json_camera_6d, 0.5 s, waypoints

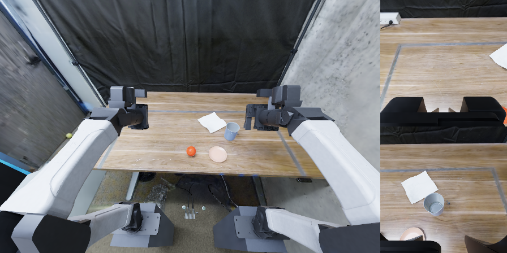R 282 3 567, 1 -8 100, 100 3 0, 74. L -204 -3 583, 3 -11 99, 100 3 -3, 17. Camera 636, 0 -68 -73
{"right": {"position": [0.282, 0.003, 0.567], "rotation": [0.033, -0.996, -0.084, 0.999, 0.033, -0.004], "gripper": 0.074}, "left": {"position": [-0.204, -0.003, 0.583], "rotation": [0.027, -0.994, -0.106, 0.999, 0.031, -0.030], "gripper": 0.017}}

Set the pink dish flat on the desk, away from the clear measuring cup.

{"right": {"position": [0.282, 0.003, 0.567], "rotation": [0.033, -0.996, -0.084, 0.999, 0.033, -0.004], "gripper": 0.074}, "left": {"position": [-0.036, 0.084, 0.608], "rotation": [0.538, -0.782, -0.314, 0.801, 0.590, -0.099], "gripper": 0.019}}
